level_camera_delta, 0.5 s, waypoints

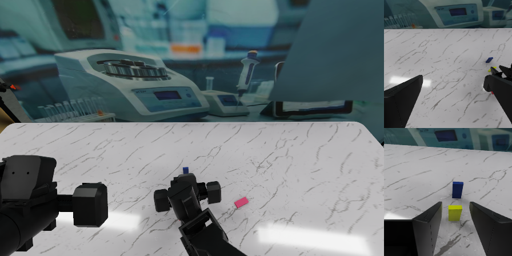R -26 562 294, -14 48 87, 99 0 16, 36. L -230 343 172, 2 66 75, 100 0 -2, 86. Camera 619, -1 72 69, 100 1 0

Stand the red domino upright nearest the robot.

R641475467488495475502 L500500500500500500500
